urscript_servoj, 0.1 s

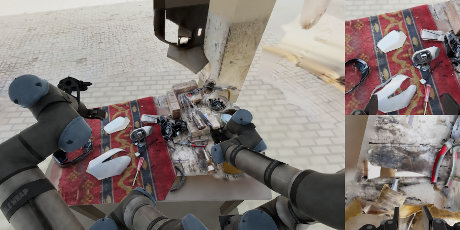R joints -71 -86 -136 -39 94 -86, 417 -257 136, 12 11 -99, 96 24 15, 34. L joints -45 -54 -110 -86 71 42, 374 335 474, 46 -1 -89, -1 -100 1, 87. Camera -73 33 1000, 65 -3 -76, -5 -100 0
servoj([-1.2464, -1.5096, -2.3767, -0.6749, 1.6348, -1.4996]) # right
rq_move(157) # right
servoj([-0.7847, -0.9395, -1.9276, -1.5024, 1.2339, 0.7310]) # left
rq_move(2) # left

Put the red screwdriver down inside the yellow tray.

servoj([-0.9897, -1.5543, -2.3086, -0.7451, 1.6303, -1.4944]) # right
rq_move(0) # left
